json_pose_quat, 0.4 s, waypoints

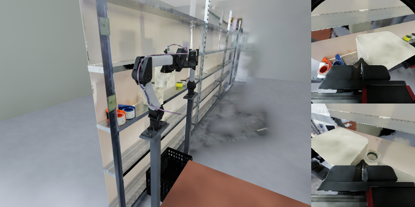R 82 -15 329, 91 40 -2, 40 -91 4, 0. L 88 126 338, 89 -44 -11, -44 -90 -1, 0. Camera -417 1185 522, 43 -83 -35, -89 -46 0
{"right": {"position": [0.082, -0.015, 0.329], "rotation": [0.131, -0.696, -0.161, -0.687], "gripper": 0.000}, "left": {"position": [0.088, 0.126, 0.338], "rotation": [0.148, 0.725, -0.169, 0.652], "gripper": 0.000}}

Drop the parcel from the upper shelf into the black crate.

{"right": {"position": [0.053, 0.013, 0.266], "rotation": [0.223, -0.699, -0.201, -0.650]}, "left": {"position": [0.060, 0.103, 0.263], "rotation": [0.220, 0.737, -0.193, 0.609]}}
